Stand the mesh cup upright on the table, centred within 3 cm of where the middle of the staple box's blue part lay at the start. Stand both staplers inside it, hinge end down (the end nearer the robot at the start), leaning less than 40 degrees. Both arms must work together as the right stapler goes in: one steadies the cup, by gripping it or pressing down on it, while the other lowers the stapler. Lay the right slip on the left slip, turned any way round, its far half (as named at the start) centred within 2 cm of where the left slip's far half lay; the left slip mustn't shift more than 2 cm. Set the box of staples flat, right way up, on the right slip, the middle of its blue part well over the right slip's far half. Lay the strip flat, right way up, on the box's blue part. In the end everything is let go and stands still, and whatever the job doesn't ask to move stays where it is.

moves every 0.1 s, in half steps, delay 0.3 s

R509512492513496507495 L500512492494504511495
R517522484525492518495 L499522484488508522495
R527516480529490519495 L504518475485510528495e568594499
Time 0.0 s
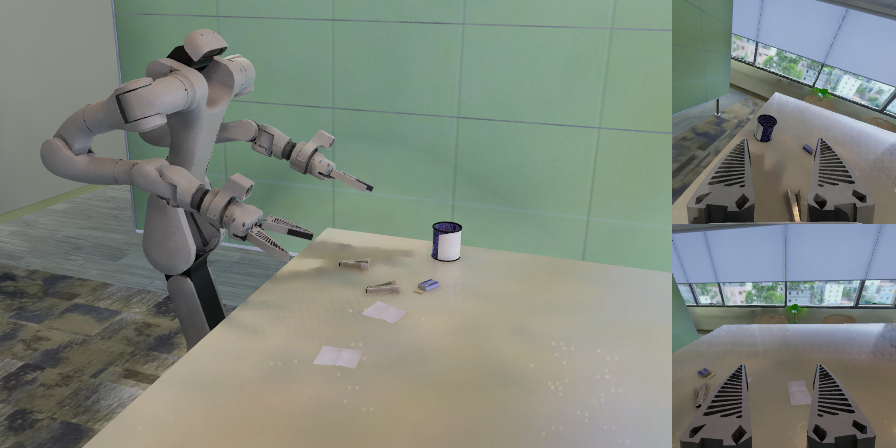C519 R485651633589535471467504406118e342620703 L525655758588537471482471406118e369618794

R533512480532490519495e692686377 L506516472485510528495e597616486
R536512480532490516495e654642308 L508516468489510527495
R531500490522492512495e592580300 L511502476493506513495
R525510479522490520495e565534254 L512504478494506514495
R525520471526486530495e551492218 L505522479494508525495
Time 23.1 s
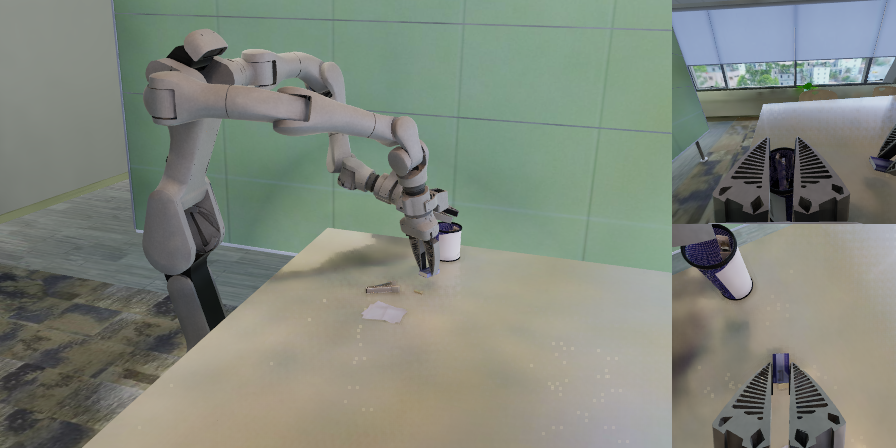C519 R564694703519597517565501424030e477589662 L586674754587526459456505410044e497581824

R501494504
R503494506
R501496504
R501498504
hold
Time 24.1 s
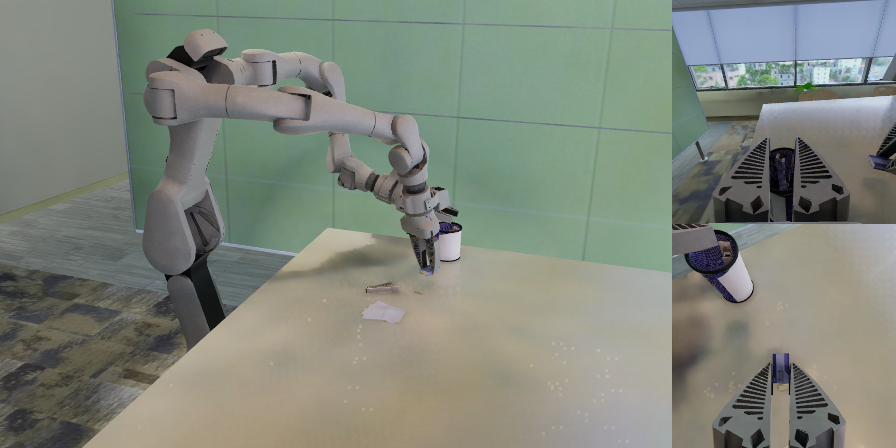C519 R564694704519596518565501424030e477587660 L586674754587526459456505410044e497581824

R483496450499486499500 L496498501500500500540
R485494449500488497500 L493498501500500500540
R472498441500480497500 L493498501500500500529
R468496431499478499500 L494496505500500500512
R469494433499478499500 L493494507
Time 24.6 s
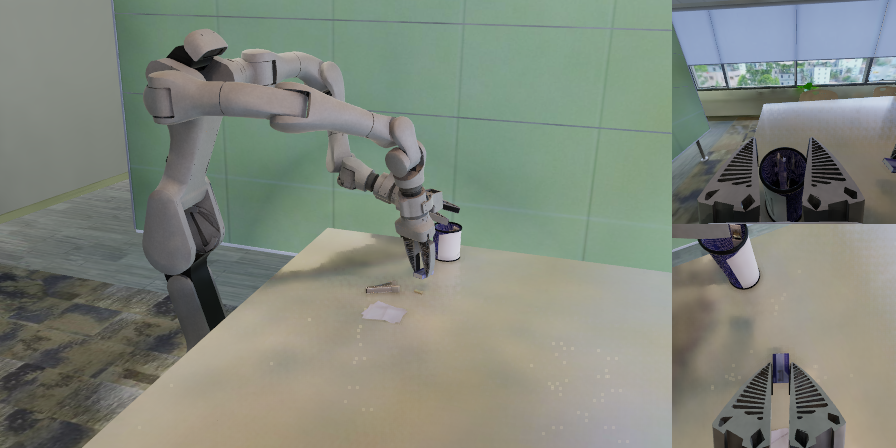C519 R558694697516597520573502431030e475583649 L585674754587526459456504410108e496581825

R467494433499478499500e469484430 L490494504
R468494434500478497500e465490434 L489492503
R465496437501478499500 L490508504501504501500
R462498434500478500500 L493524504503506506500
R468496437499478499500 L496532507504506507500
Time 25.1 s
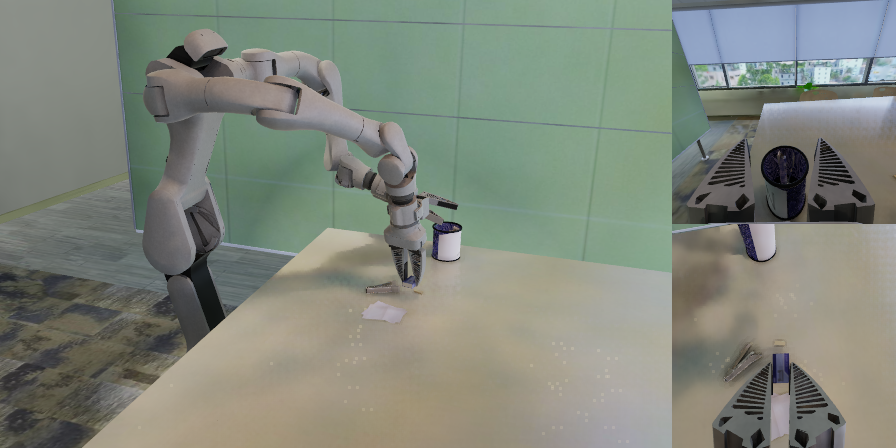C519 R548693680512597523586502449030e468578632 L583673756587526458456504410119e495580827

R471508440500480497500 L494536508504506507500
R469522441501482499500 L494544508504506510500
R476522457500488500500 L493536507503506509500
R485530476e485524484 L490538507503508509500
R486542483e488536490 L490550510504508510500
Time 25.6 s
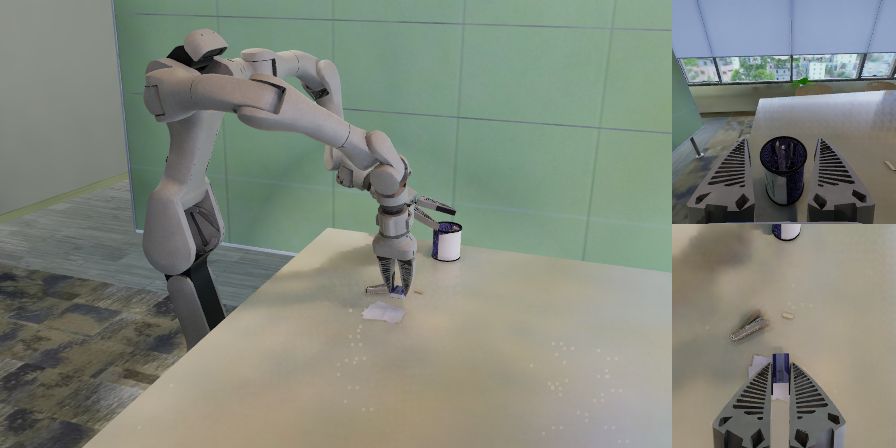C519 R540695666508597524593501463030e462576622 L582680757583532455451503413119e494580827

R485542490 L488556511505508511500
R492528494 L488552508505510511500e500508500
R500512500501498499514 L494532505504506507500e497506503
R501506501501496499513 L495518510
R501504499500498500508 L497506506
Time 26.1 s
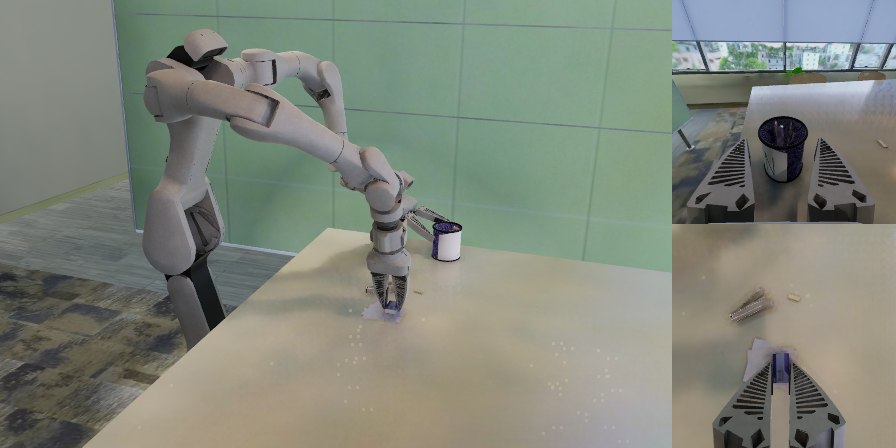C519 R537702662508597524594501465032e459580619 L579691757576541449444501417119e495581827

R499504499
R497504500
R497504500
R499480501
R500456503
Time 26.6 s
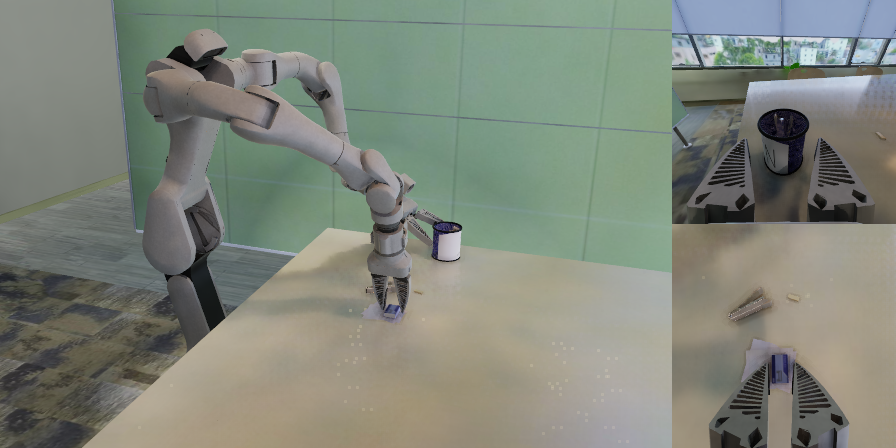C519 R538702662508597525594501466042e459580619 L579692758576542450444501417119e494582827

R519444523497508500500
R533450543497514500500
R530462549497512500500
R531482550496514501500
R538498558496516501500
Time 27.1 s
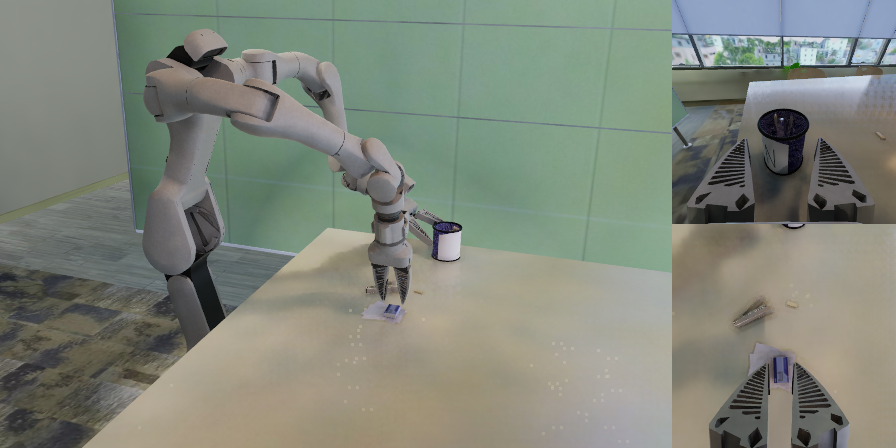C519 R540694668508597523592502461042e462578623 L579692758576542450444501417119e494582827

R532510563496516504500e539534565
R528514564496516504500e538540569
R524518557496516504500
R518514551497514503500
R514510544498510504500
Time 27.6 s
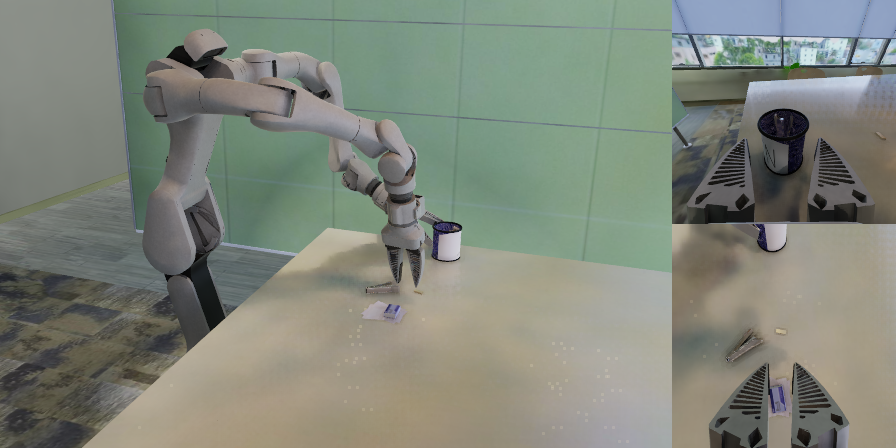C519 R550692680510598519587500450042e469580634 L579692758576542450444501417119e494582827

R506506527500506503500
R506504524499504501500
R508504523499506501500
R508504526500506503500
R504504521
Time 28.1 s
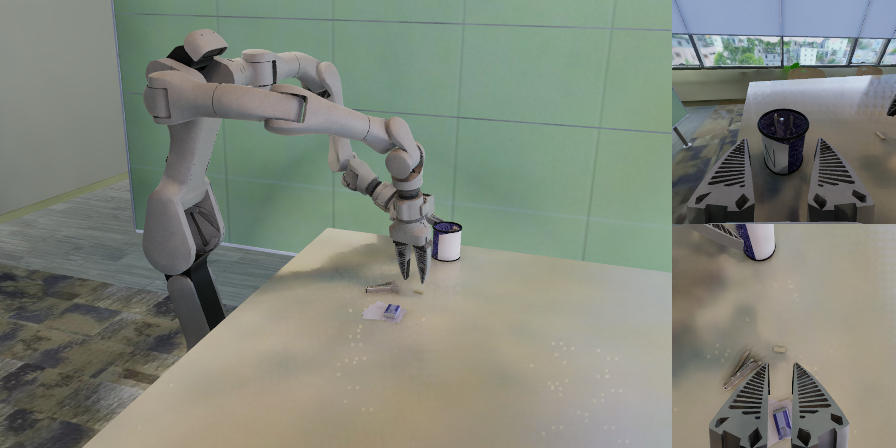C519 R554694688510598515582500443042e474585647 L579692758576542450444501417119e494582827

R504504518501504501500
R502504514
R501502513500504500500
R502502514
R502502514500504503500
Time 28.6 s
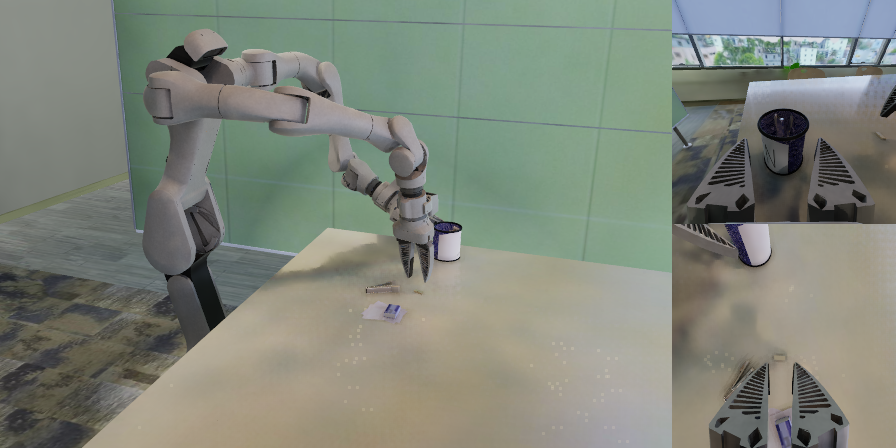C519 R556695692510598515580501440042e476587653 L579692758576542450444501417119e494582827

R500502511
R499504501
R499504496
R499504496
R499502496
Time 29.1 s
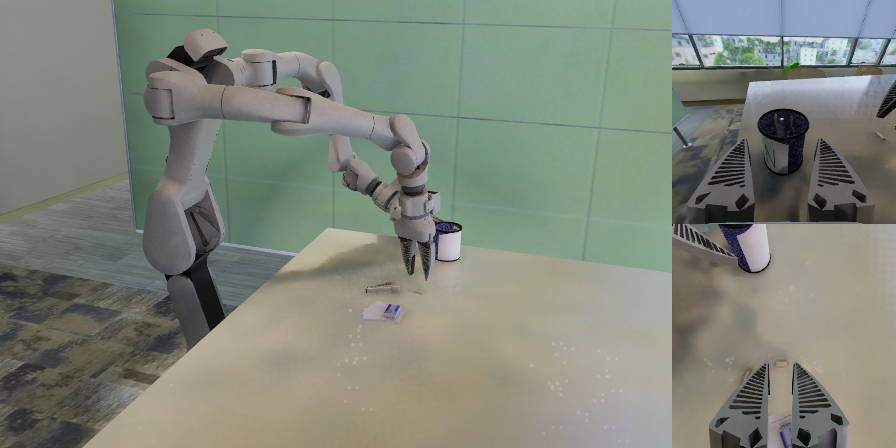C519 R557694695510598515579501439042e476588656 L579692758576542450444501417119e494582827

R497502494
R499502496
hold
hold
hold
